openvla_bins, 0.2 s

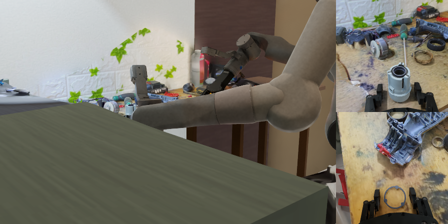R 138 -40 1514, -63 76 -16, -46 -20 87, 51. L -109 21 1266, -26 2 96, 96 -7 26, 55. Camera 326, 0 -97 -23

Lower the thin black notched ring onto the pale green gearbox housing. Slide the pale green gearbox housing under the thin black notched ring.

128 128 128 128 128 128 186 128 128 128 128 128 128 196
